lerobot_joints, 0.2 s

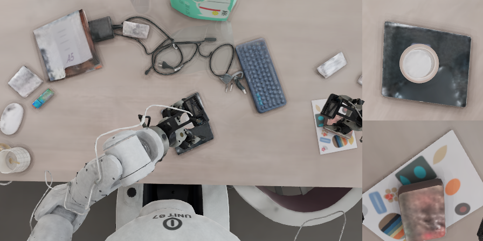R joints -91 -1 80 -84 -47 -57 26, 352 -530 119, 19 21 -96, 89 -45 8, 97. L joints 68 -78 -50 -127 62 -6 -82, 327 -55 232, 35 -62 -70, -87 -50 0, 101. Camera 301 1 951, 3 -3 -100, 0 -100 3
{"right_j1.pos": -91.2, "right_j2.pos": -1.0, "right_j3.pos": 80.2, "right_j4.pos": -83.9, "right_j5.pos": -47.0, "right_j6.pos": -57.2, "right_j7.pos": 25.8, "right_grip.pos": 81, "left_j1.pos": 67.6, "left_j2.pos": -78.4, "left_j3.pos": -50.2, "left_j4.pos": -127.5, "left_j5.pos": 61.8, "left_j6.pos": -6.3, "left_j7.pos": -82.2, "left_grip.pos": 84}

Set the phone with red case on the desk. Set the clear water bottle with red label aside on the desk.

{"right_j1.pos": -91.8, "right_j2.pos": -1.2, "right_j3.pos": 79.7, "right_j4.pos": -82.4, "right_j5.pos": -51.3, "right_j6.pos": -57.2, "right_j7.pos": 22.0, "right_grip.pos": 80, "left_j1.pos": 68.5, "left_j2.pos": -77.3, "left_j3.pos": -49.7, "left_j4.pos": -126.4, "left_j5.pos": 62.3, "left_j6.pos": -6.8, "left_j7.pos": -79.7, "left_grip.pos": 84}
